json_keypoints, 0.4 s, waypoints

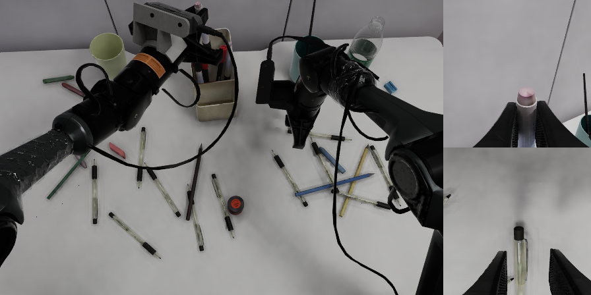R 402 -169 58, 9 3 -100, 98 -19 8, 25. L 490 21 287, 84 -51 -16, -50 -86 13, 12. Camera 18 0 838, 39 -2 -92, -4 -100 0
{"right": {"points": [392.0, -172.6, 177.9, 380.5, -164.8, 56.6, 424.5, -173.1, 60.2]}, "left": {"points": [389.2, 82.2, 306.1, 482.5, 7.2, 289.0, 498.2, 34.3, 284.9]}}

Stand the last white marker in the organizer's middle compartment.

{"right": {"points": [392.0, -172.5, 177.8, 380.4, -164.6, 56.6, 424.5, -173.0, 60.2]}, "left": {"points": [404.1, 52.6, 305.2, 497.2, -19.3, 279.6, 507.7, -2.4, 277.9]}}
